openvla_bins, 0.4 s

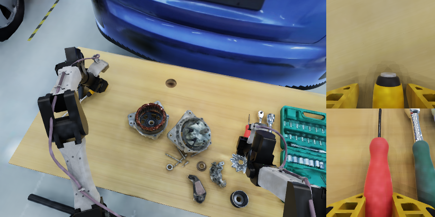R 328 126 846, 17 -26 95, 97 23 -12, 21. L -289 -117 983, 21 5 98, 84 51 -21, 49. Camera 824, 0 -48 -88

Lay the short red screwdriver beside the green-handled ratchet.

128 128 128 128 128 128 0 128 128 128 128 128 128 130
